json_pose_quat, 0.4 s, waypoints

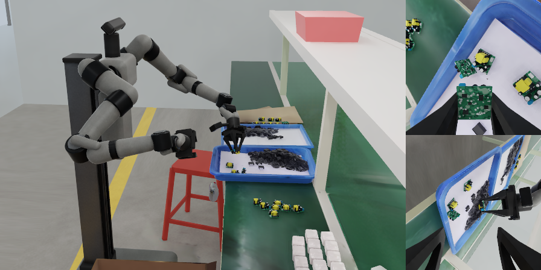R 327 -170 167, 35 77 -53, -6 58 81, 56. L 479 1 100, 13 -63 -76, -55 59 -59, 31. Camera 521 -1820 827, -9 94 -34, 100 10 0
{"right": {"position": [0.327, -0.170, 0.167], "rotation": [0.171, 0.052, 0.874, 0.453], "gripper": 0.056}, "left": {"position": [0.479, 0.001, 0.100], "rotation": [0.042, 0.294, -0.891, 0.342], "gripper": 0.031}}

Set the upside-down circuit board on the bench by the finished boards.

{"right": {"position": [0.361, -0.143, 0.156], "rotation": [0.150, 0.071, 0.820, 0.547]}, "left": {"position": [0.467, -0.003, 0.126], "rotation": [0.134, 0.412, -0.772, 0.466], "gripper": 0.020}}
